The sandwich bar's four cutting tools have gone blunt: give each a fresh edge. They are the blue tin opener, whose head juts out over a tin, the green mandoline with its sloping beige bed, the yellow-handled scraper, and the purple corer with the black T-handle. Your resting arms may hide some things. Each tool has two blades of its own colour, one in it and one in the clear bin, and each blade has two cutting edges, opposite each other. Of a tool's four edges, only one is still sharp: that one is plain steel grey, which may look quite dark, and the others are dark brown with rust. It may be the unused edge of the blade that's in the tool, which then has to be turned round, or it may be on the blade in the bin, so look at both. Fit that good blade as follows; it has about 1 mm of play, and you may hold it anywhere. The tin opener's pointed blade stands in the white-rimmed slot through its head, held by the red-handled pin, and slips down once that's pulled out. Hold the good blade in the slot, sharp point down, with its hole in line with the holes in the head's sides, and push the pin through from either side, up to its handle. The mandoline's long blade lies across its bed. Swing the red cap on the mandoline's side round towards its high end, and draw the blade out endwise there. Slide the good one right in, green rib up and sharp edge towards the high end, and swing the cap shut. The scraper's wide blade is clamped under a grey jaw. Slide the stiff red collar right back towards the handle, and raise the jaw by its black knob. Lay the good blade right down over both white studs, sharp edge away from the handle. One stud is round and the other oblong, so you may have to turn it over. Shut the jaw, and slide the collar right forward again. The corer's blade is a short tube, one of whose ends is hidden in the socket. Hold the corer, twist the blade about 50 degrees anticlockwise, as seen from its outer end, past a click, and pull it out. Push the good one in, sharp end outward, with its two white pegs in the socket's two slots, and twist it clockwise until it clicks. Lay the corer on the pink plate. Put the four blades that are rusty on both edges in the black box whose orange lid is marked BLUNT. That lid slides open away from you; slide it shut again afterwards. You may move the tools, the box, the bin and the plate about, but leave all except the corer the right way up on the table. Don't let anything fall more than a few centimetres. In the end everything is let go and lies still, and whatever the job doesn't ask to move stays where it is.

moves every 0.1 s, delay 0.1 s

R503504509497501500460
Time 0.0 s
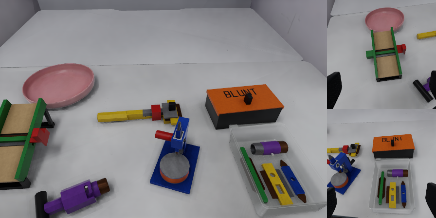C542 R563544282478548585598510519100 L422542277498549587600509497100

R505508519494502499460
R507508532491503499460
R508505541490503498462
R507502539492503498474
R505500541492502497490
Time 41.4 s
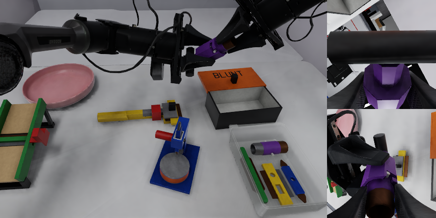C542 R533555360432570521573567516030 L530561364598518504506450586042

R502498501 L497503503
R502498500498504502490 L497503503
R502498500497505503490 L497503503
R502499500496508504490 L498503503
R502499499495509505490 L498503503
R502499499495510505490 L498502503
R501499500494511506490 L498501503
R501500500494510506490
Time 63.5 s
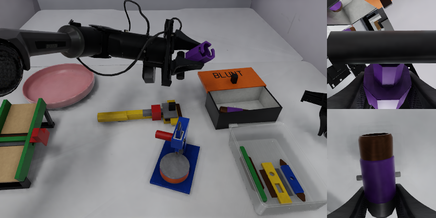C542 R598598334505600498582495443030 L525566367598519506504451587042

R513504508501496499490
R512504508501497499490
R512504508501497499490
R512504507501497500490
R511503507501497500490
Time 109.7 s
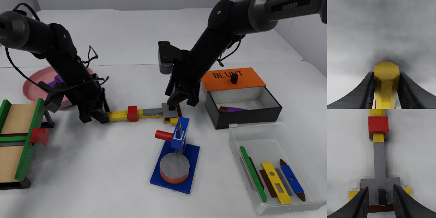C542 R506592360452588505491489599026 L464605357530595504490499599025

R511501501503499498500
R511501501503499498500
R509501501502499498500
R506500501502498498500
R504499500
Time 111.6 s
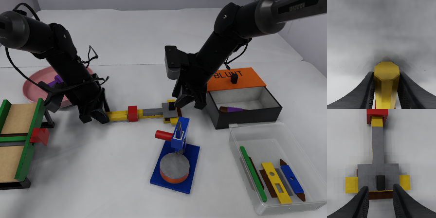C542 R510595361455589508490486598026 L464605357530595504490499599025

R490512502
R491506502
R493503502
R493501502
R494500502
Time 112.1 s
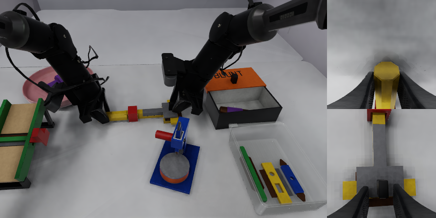C542 R509599361455589508490486599026 L464605357530595504490499599025

R494500501
R494501501
R494501500500500501495
R496500500500500501495
R498500500500500501494
R499499501500500500494
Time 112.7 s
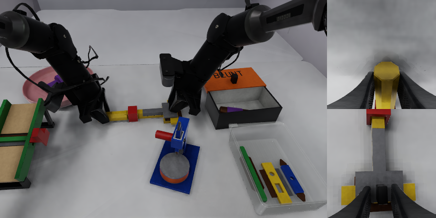C542 R507599361455589508490486598021 L464605357530595504490499599025

R500500501500500500494
R501500500500500500494
R501501499500500500494
R501501499500500500495
R501501499500500500495
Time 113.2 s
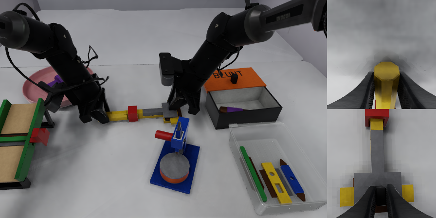C542 R507599361454589508490485598012 L464605357530595504490499599025

R501501499500500500495
R501501499500500500495
R501501499500500500507
hold
R498495499501500498500
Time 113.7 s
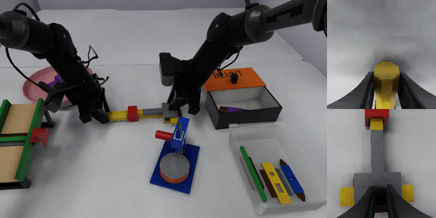C542 R507599361454588508490485598012 L464605357530595504490499599025

R496489499502500497500
R490481498503501495500
R484474498504501494500
R477469498506501494500
R470464498507501494500
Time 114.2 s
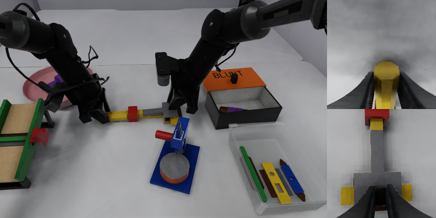C542 R507598360461592510490485598012 L464605357530595504491499600025

R461463497508501495500
R453462497509501497500
R447465496509501498500
R443470495509502500500 L502500499
R452478496506502502507 L504500498
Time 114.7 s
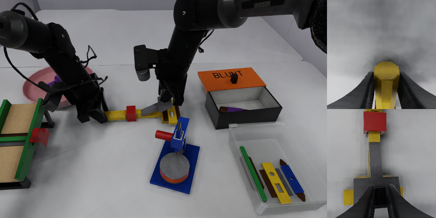C542 R500590360475595517488479597013 L463605357530595504491498600025

R456485496505502503500 L505500498
R458491496505502503500 L505500498
R466495496504502503500 L505500498
R469497497504501503500 L505500498
R471499497503501503500 L505500498
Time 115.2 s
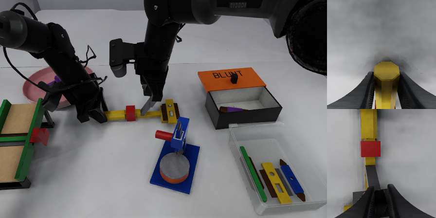C542 R491586360478595523488474596014 L462605357530595504491498600025

R474499497502501503500 L505500498
R479500498502501503500 L505500498
R483501498501501503500 L505500498
R485501498501501503500 L505500498
R486501498 L505500498
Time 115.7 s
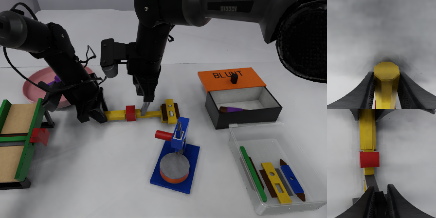C542 R488586360478594525489473595014 L462605357530595504490498600025

R487501498 L505500498
R489501498501501502514 L505500498
R491501499501500502513 L505500498
R496500499500500501507 L504500498
R505497503
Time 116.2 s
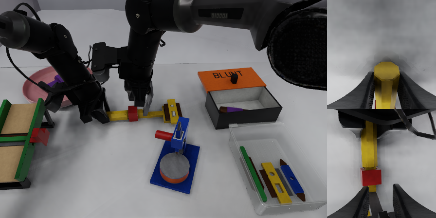C542 R482587358475594525489472595026 L464605357530595504490499599025

R508495505 L497500501
R507496505 L497500501
R509486500 L497500501
R510477495 L497500501
R508480494 L497500501
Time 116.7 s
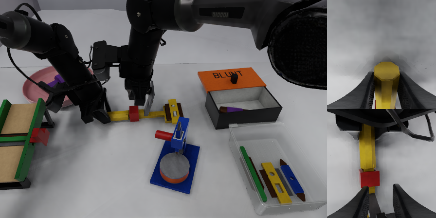C542 R483585358475593525490471595026 L465605356530595504490499599025

R506489495 L497500501
R504499497 L497500501
R504503497 L497500501
R504503497 L497500501
R504503497 L498500501
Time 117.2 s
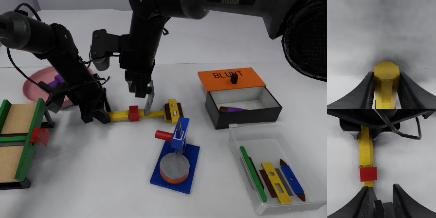C542 R484580358474593526490470595026 L465605356530595504490499599025

R503503497
R502502498
hold
hold
hold
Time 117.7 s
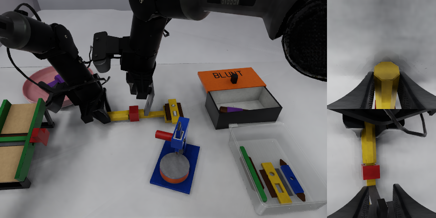C542 R485581357475594525490472595026 L465605356531595504490499599025

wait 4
R502495499499504501522
R505491498498508501522
R508487497498514502511
R511485496497518503500
R512486496497521504500
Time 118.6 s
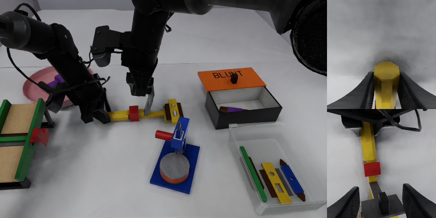C542 R486578356476594526499473596047 L465605356531595504490499599025

R513488495497522504500
R513491496497523504500
R513494496497523503500
R513496496497523504500
R513498496496523504500
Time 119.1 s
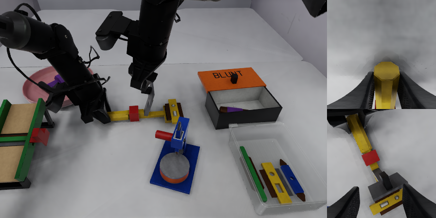C542 R492574354480594529530478593047 L465605356531595504490499599025

R513500496497523504500
R513502498497523504500
R514504498497524504500
R513505499498524504500
R512507500498524504500
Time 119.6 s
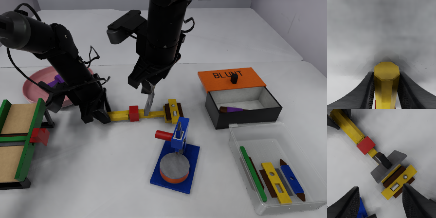C542 R498574352486595528559485579047 L465605356531595504490499599025

R511508500499523505500
R511510500499523505500
R511512500499523505500
R511514501499523505500
R511516501499523505500
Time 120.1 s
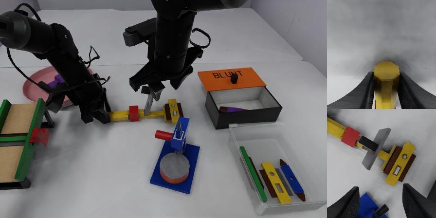C542 R503579349492596528582491556047 L465605356531595504490499599025

R511519501499523505500
R511521500499523505500
R506514502500516504500
R505513503500513503500
R504513503500510503500
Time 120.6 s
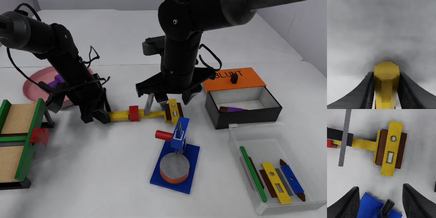C542 R508586348496596526596496529047 L465605356531595504490499599025

R504515502500510502500
R504515502500509502500
R502513503500507501500
R502513503500506501500
R502513503500505501500
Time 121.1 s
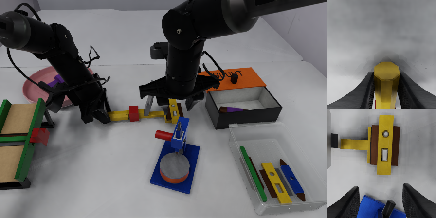C542 R510589347497597526598498517047 L465605356531595504490499599025

R502514502500505501500
R502514502501505501500
R501511502501503500500
R500508503
R499506503
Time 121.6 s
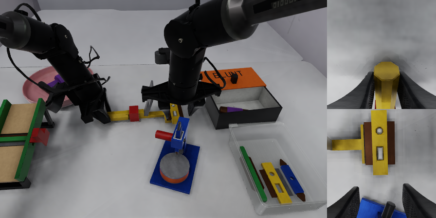C542 R511592347498597526599499511047 L465605356531595504490499599025

R499505503
R498505503
R498505503
R499504502
R499502502
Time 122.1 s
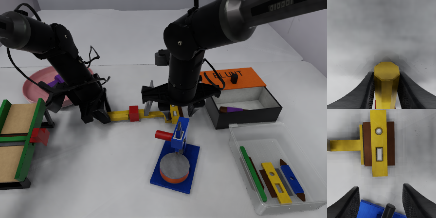C542 R511594347498597526599499511047 L465605356531595504490499599025

hold
hold
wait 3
R499505502
R499511503
R499517504
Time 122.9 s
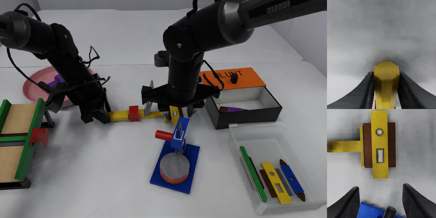C542 R511595348498596526599499511047 L465605356531595504490499599025

R500518505
R500517505
R501514503
R501512503
R501510503
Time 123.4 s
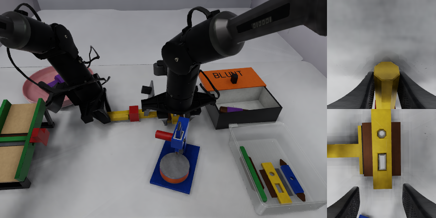C542 R510601349498596526599499511047 L465605356531595504490499599025

R501509503
R501506502
R501505502
R501505502
R501504502
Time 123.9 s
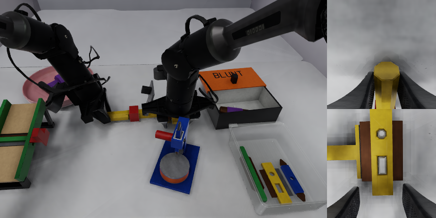C542 R510605350498596526599499511047 L465605356531595504490499599025

R501502501
hold
hold
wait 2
R501500501500500501460
R501500501500500501460
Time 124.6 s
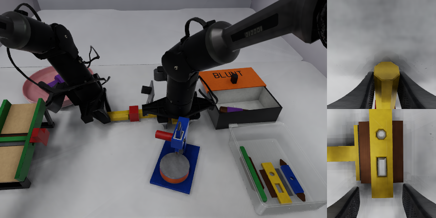C542 R510605350498596526599499511040 L465605356531595504490499599025

R501500500500500500467
R500500499500500500478
R500500499500500500478
R500500499500500500478
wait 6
R500494499
R500488499
R504480502500502501490
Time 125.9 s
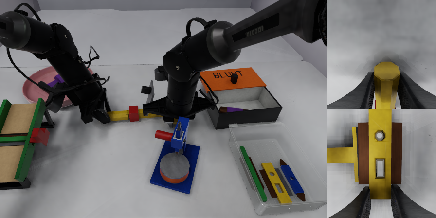C542 R511605351497596527599500511022 L465605357530595504490499599025

R507473505501505502490
R514469510502510503490
R519469515502515505490
R524471518503519507490
R527473520503522508490
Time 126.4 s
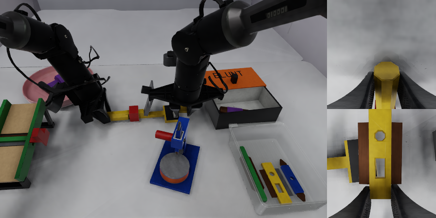C542 R515596353498596529600502501022 L465605357530595504490499599025

R527475519503523508490
R527478516503524508490
R527480514502524508490
R527482512502523508490
R528484510502523507490
